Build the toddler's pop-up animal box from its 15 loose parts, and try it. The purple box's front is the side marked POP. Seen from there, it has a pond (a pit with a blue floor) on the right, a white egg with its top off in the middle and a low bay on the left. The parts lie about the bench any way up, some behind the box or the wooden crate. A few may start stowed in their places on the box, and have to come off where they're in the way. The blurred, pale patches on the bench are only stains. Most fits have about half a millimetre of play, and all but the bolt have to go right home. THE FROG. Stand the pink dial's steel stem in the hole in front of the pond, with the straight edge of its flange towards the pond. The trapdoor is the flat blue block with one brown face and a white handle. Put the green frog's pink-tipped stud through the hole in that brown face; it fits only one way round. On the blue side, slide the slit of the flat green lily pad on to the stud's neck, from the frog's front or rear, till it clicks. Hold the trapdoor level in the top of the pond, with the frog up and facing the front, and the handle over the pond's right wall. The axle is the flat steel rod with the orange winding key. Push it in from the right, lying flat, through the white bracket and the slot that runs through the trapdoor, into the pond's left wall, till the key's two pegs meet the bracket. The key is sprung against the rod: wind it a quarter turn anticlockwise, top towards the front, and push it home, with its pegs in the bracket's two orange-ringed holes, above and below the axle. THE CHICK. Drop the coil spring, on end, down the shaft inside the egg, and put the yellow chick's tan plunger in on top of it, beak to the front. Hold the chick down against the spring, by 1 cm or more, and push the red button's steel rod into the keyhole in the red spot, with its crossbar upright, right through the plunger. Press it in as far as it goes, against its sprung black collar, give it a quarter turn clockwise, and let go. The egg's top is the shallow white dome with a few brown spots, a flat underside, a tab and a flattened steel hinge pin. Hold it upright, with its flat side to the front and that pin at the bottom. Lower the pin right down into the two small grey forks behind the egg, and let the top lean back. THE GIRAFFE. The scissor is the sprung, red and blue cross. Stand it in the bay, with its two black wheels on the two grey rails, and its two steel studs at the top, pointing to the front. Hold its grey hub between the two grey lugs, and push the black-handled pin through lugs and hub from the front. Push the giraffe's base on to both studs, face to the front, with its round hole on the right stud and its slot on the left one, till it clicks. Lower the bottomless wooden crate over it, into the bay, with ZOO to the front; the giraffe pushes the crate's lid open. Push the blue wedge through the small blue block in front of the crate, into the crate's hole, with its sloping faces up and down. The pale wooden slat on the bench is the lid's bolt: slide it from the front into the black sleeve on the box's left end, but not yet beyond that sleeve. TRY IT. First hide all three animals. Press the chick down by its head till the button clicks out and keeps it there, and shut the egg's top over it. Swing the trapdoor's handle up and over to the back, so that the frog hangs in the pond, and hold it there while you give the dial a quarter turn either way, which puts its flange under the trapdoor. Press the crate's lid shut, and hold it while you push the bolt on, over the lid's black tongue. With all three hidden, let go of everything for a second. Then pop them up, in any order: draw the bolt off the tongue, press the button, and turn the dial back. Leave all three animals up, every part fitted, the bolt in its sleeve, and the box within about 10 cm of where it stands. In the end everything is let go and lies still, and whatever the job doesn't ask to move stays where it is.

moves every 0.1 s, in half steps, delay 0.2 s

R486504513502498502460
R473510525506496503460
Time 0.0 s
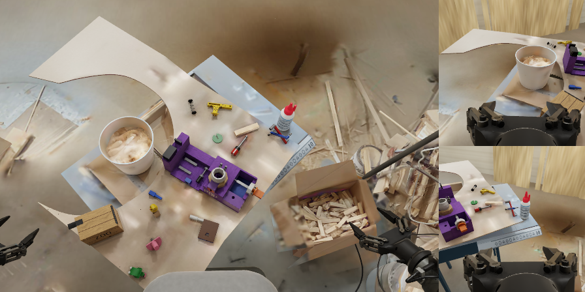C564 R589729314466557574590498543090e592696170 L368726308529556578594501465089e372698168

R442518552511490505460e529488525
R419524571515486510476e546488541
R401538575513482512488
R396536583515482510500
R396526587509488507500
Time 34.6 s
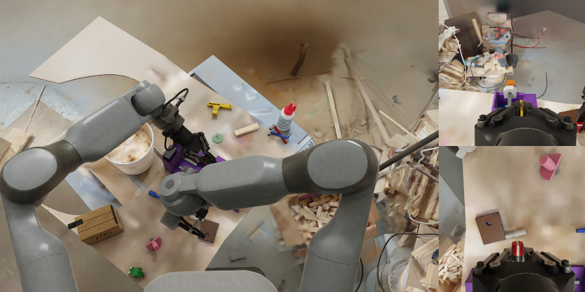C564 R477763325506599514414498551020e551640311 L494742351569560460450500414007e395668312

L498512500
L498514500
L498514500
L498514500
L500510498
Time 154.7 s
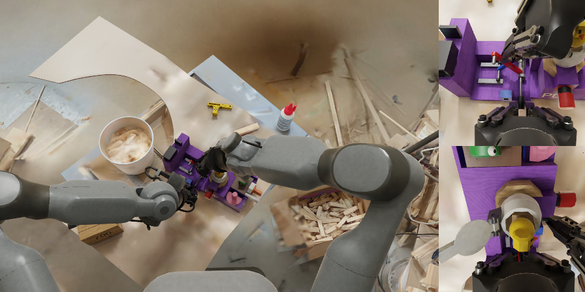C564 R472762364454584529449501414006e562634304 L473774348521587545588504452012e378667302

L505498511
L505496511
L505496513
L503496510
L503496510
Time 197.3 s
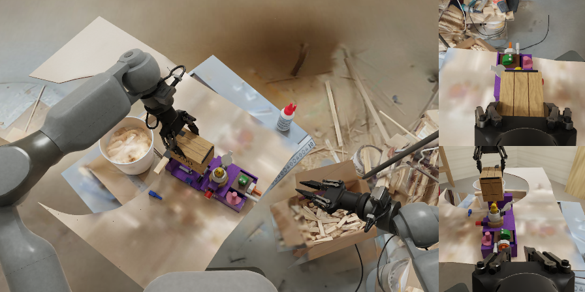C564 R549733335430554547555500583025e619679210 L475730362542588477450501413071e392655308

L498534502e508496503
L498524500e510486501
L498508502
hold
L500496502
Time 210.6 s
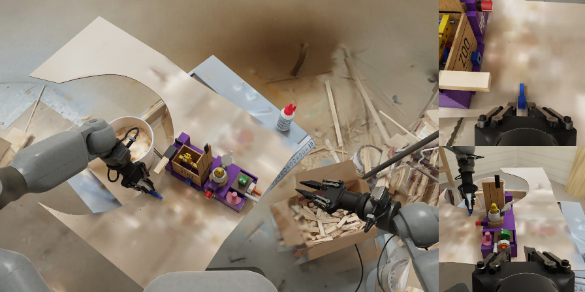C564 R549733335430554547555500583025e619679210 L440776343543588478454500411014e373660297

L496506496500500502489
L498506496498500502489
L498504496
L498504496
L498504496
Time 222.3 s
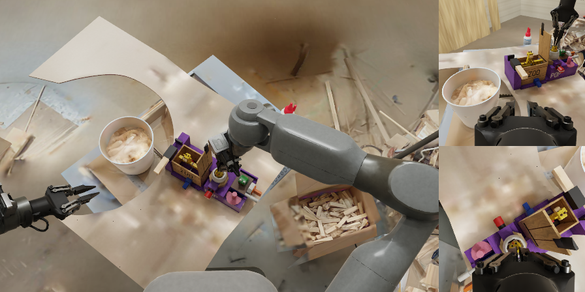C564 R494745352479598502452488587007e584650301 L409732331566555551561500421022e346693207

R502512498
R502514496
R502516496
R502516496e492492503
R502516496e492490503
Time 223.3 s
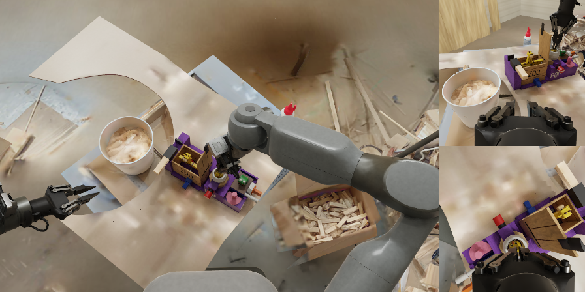C564 R494749352479598502452488587007e583648301 L409732331566555551561500421022e346693207

R502516496
R502516496e492492503
R502518496e490492503
R500500500500500500500
hold
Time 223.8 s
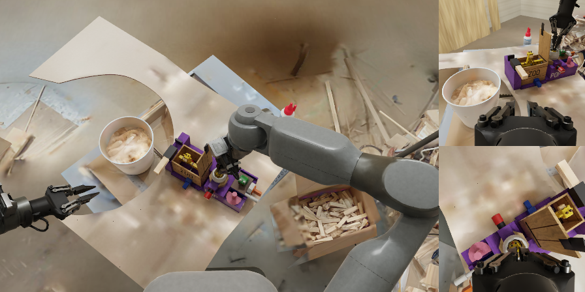C564 R494750352479598502452488587007e582648301 L409732331566555551561500421022e346693207

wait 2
R502498498
R502490498
R502474498
R502462498
R502454500500502502500
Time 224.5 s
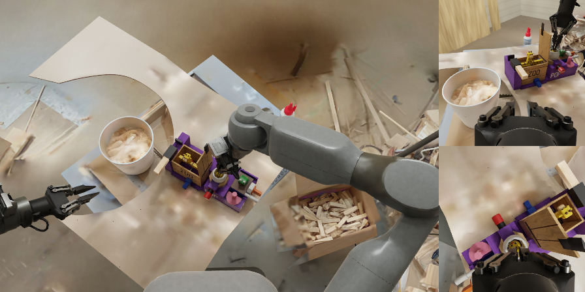C564 R494749352479598502452488587007e582646300 L409732331566555551561500421022e346693207

R504452502500506504500e508478483
R511462505494520519500
R523474507488534531500
R537488510483550546511
R539494510481558560511
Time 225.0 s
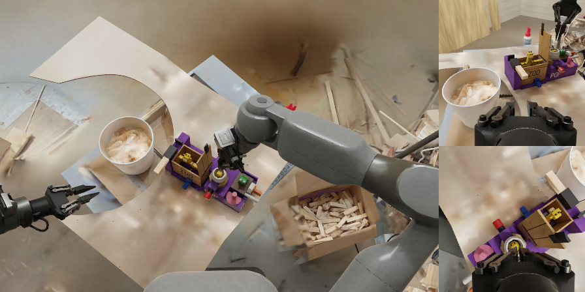C564 R495739351471596500461488591007e588646295 L409732331566555551561500421022e346693207

R547502509479564564508
R549502508477564564500
R543504509473562561500
R537506512469562561500
R522510515465562560500
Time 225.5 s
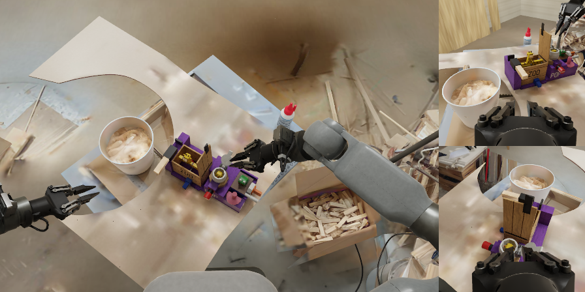C564 R503737355428568513517500598017e612666274 L409732331566555551561500421022e346693207

R516516516461560560500
R509520513461554556500
R507524513460550552500
R502520504469534539500
R500518498481522524500
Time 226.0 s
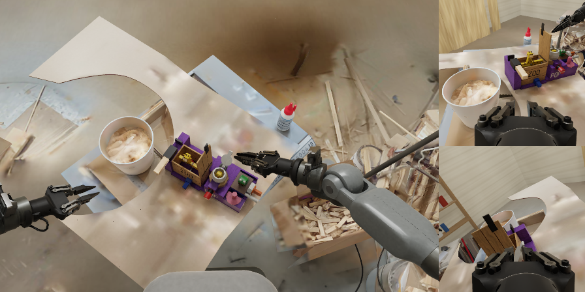C564 R506737361415531542552549570017e619678259 L409732331566555551561500421022e346693207

R498508498491512511500
R499506494
hold
hold
hold
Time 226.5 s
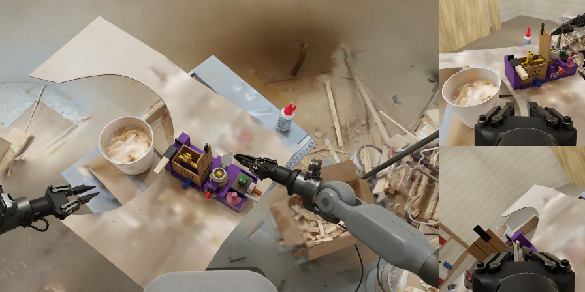C564 R506740362417524551553564556017e619680258 L409732331566555551561500421022e346693207

R489502505
R477504511502498502500
R468504514
R468508514
R477500503511496493500
R487494494524492487500
R486486482545488473500
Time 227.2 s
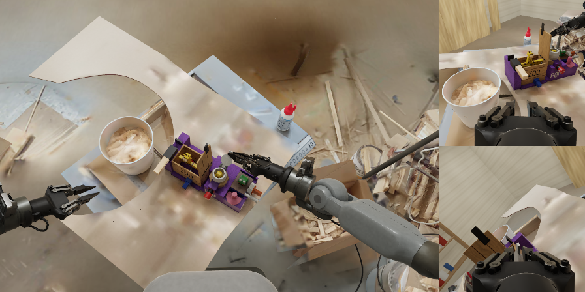C564 R501741364417523551552563557017e618680263 L409732331566555551561500421022e346693207

R485482474563484463500
R478482463573478458500
R478488463580478453500
R476496461580478453500
R474502459580478453500
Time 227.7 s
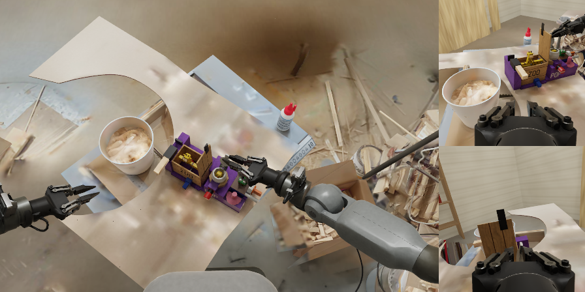C564 R497739359417523550553506585017e618679262 L409732331566555551561500421022e346693207

R478514463580478453500
R478520465578476453500
R486528468571478456500
R489526471565480461500
R503520474543488473500
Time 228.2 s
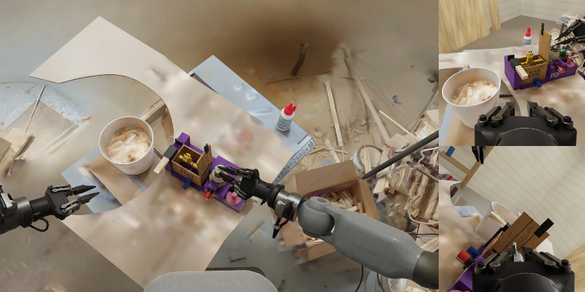C564 R492740351417522550520427565017e618679261 L409732331566555551561500421022e346693207

R513510475526492483500
R520502484513498491500
R519498492
R510496497
R504496498
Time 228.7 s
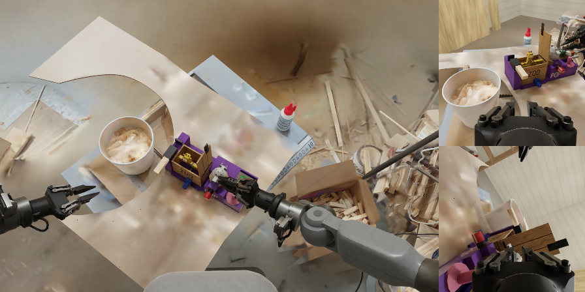C564 R493744345416523550499409541017e619680258 L409732331566555551561500421022e346693207

hold
hold
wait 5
R506496497
R513490493
R542480487502496500500
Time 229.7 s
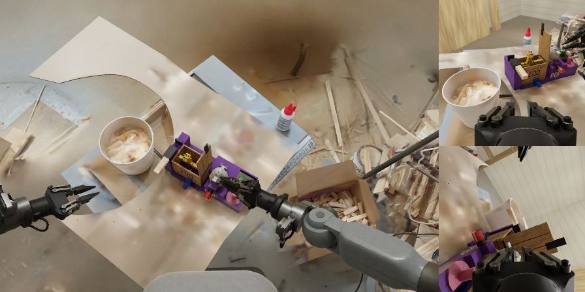C564 R495743344417523550499409541017e620680254 L409732331566555551561500421022e346693207

R567470481504492498500
R602482487505496494500
R620496486503496494500
R620532486494504497500
R610560486488510499500
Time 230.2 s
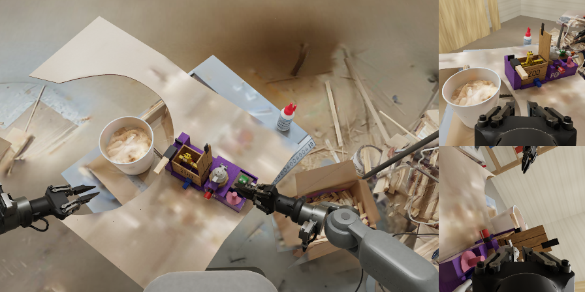C564 R508740337413524542494408540017e622681239 L409732331566555551561500421022e346693207

R573588480480514502500
R544604485475520503500
R514588483477516503500
R497564488481510504500
R495532493492504503500
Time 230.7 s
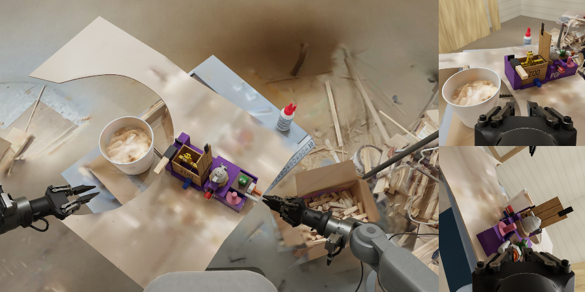C564 R527757334417529548500414552017e622682229 L409732331566555551561500421022e346693207

R498514496
R500506500
hold
hold
hold
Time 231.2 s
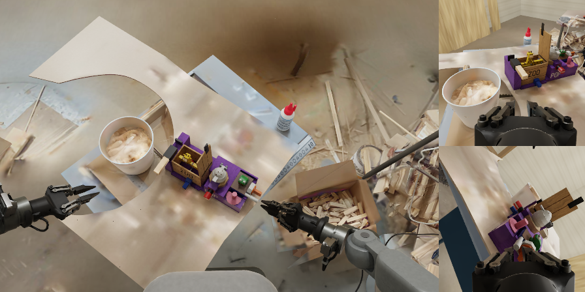C564 R526762332418530549503417556017e622681232 L409732331566555551561500421022e346693207

hold
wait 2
R496502504
R489504507
R481506510
R474510513
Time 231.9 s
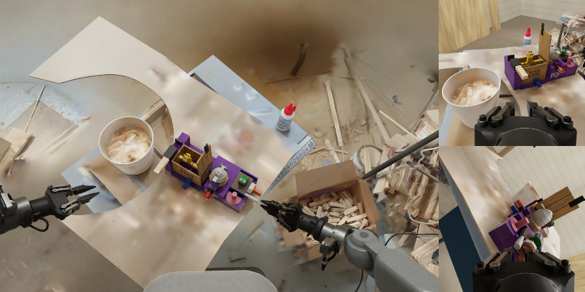C564 R526763333418531549503417556017e622681234 L409732331566555551561500421022e346693207

R475510511
R479508506
R490500503489504505500
R496494500479506510500
R500482502464512520500
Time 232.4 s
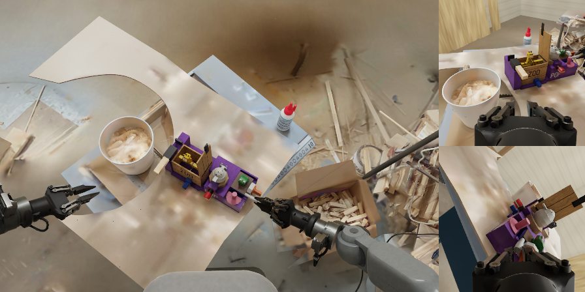C564 R521765336419531549504418558017e622681241 L409732331566555551561500421022e346693207

R503474506452518531500
R507468513448522534500
R510470519446524536500
R511472525446524536500
R515476530446524534500
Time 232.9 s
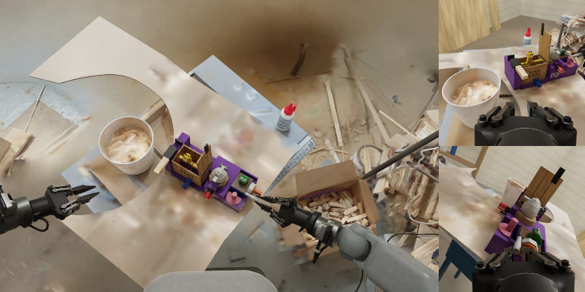C564 R522763336419533548527448581018e622681238 L409732331566555551561500421022e346693207

R518484534446524534500
R522486541448526534500
R516500534446524534500
R511506525446522534500
R508514519444520534500
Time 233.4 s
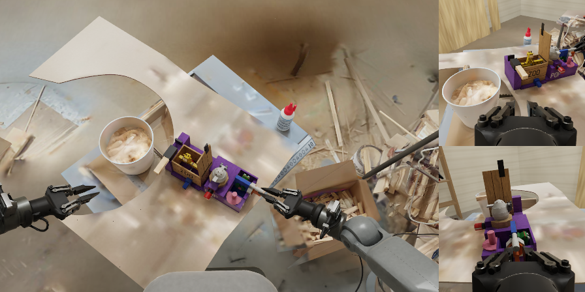C564 R526760342419532549556516582018e622681239 L409732331566555551561500421022e346693207

R506520515442522536500
R505524511444522534500
R502526504446520532500
R500520502461514524500
R500514500476510513500
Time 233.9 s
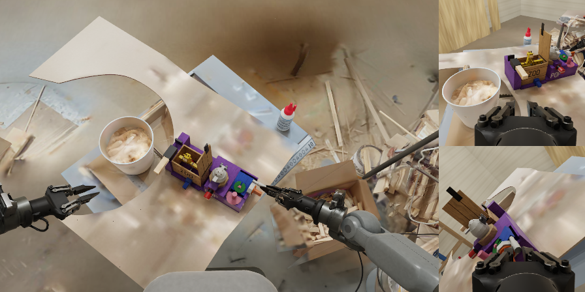C564 R527764346419531549555570545018e622680245 L409732331566555551561500421022e346693207

R500508500487506507500
R502506500
R502506500
R504506500
R504504500
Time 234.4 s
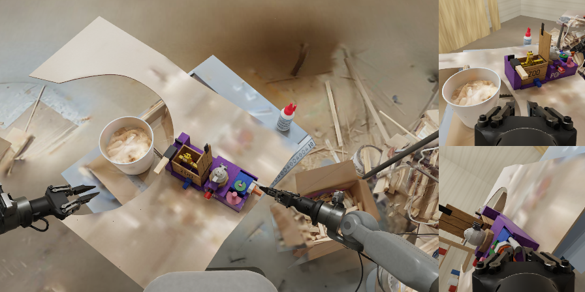C564 R527766346419531549549582530018e621680248 L409732331566555551561500421022e346692208

R504504500
R504504500
R504504500
R502504500 L518504500499500492507
R502504500 L536508500496500483507
R504504500 L571520498489502469505
R504504500 L599526497487502458500
R504504500 L609540496480498462500
R504504500 L617542497478498465500
R504504500 L623540494477498475500
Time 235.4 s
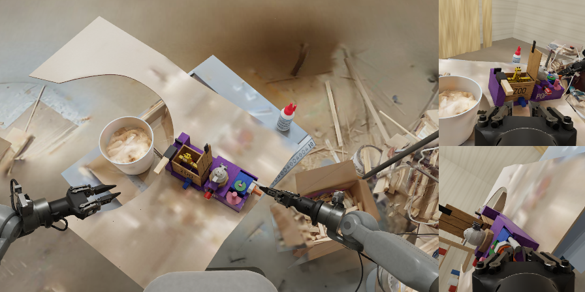C564 R527766346419531549549582530019e621680248 L426734333578539548559479422029e344689215

R504504500 L621544496474496485500
R504504500 L625538494471494491500
R504504500 L625540494466494496500
R504504500 L626536492463494504500
R504504500 L625536496462492512500
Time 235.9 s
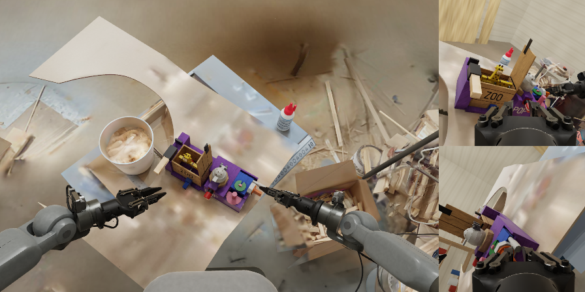C564 R527766346419531549549582530019e621680248 L456743335581535546558452435029e343675244

R504504500 L627532498469492525500
R504504500 L625530500474494533500e598470662
R504504500 L621524500480496536500e619472653
R504504500 L614524505482496538500
R504504500 L584514508489498529500
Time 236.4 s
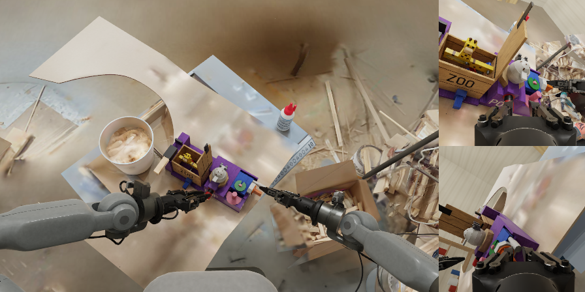C564 R527766346419531549549582530019e621680248 L487753336566564539575449458029e360665284

R504504500 L557506511494498517500
R504504500 L523506511497498508500
R504504500 L509498507
R504504500
R504504500
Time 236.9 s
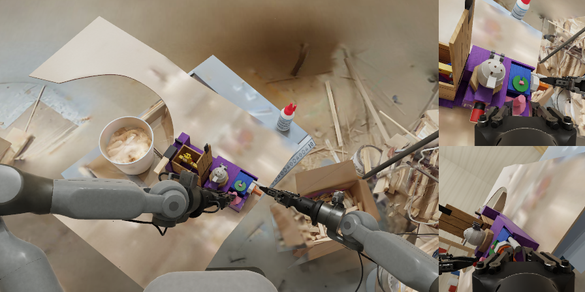C564 R527766346419531549549582530019e621680248 L503756337552578534584460463029e383660304

R504504500
R504504500
R504504500
R504504500
R504504500 L504506500
R504504500 L506510503
R504504500 L511516505
R504504502 L513522508
R504504502 L511520505
